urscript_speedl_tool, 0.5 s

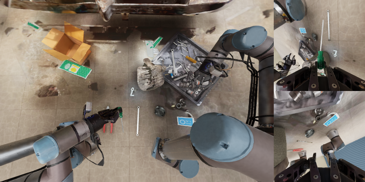R 301 565 95, -45 45 -77, 71 -35 -62, 39. L -110 537 -16, 62 68 40, -77 60 18, 21. Camera 814, -2 99 16, 100 2 0

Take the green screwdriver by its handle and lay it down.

speedl(in_tool([0.052, -0.014, -0.019, -0.02, 0.18, -0.15]), a=5) # right
rq_move(143) # right
speedl(in_tool([0.011, 0.057, -0.001, -0.12, 0.09, 0.00]), a=5) # left
rq_move(255) # left
